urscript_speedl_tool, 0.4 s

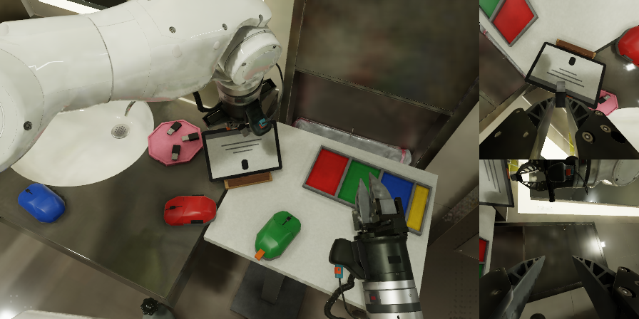R 209 499 296, -6 -26 96, 2 -97 -26, 40. L -1 561 481, 0 95 32, -84 18 -51, 17. Camera 705, 0 83 57, 100 0 0

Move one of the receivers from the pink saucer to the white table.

speedl(in_tool([0.002, -0.002, 0.000, 0.00, 0.00, 0.00]), a=5) # right
rq_move(135) # right
speedl(in_tool([0.119, 0.017, 0.029, -0.07, 0.44, -0.54]), a=5) # left
rq_move(255) # left
